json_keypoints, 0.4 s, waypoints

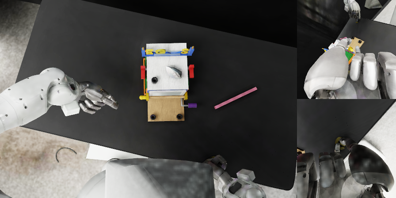R 212 -234 9, 57 -14 -81, -21 -98 2, 9, tips -41 -85 193, -39 -99 192, -24 -78 96, -5 -82 91, 16 -87 80. L 319 186 151, -33 -93 -18, 13 14 -98, 27, tips -45 77 196, -44 111 196, -25 77 99, -5 79 94, 14 83 85. Camera 245 48 1012, 15 4 -99, 24 -97 0
{"right": {"points": [144.1, -217.5, 106.1, 215.4, -219.9, 8.5, 209.3, -248.4, 9.1], "thumb": [-40.7, -85.4, 193.0], "index": [-39.2, -99.1, 192.2], "middle": [-24.2, -77.7, 96.4], "ring": [-4.6, -81.8, 91.2], "little": [16.1, -87.3, 80.4]}, "left": {"points": [359.1, 297.2, 173.0, 322.1, 189.4, 128.6, 316.0, 182.8, 174.2], "thumb": [-44.7, 77.0, 196.3], "index": [-43.9, 111.3, 196.1], "middle": [-25.4, 76.8, 99.3], "ring": [-5.3, 79.3, 94.0], "little": [13.6, 82.9, 84.6]}}

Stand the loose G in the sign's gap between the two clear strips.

{"right": {"points": [142.3, -197.8, 103.8, 213.4, -206.7, 6.5, 204.7, -234.4, 7.0], "thumb": [-40.8, -85.3, 193.1], "index": [-39.5, -100.1, 192.7], "ring": [-4.6, -81.7, 91.3]}, "left": {"points": [359.6, 297.1, 172.2, 322.8, 189.4, 127.2, 316.5, 182.5, 174.2], "thumb": [-44.7, 77.2, 196.2], "index": [-43.6, 110.3, 195.7]}}
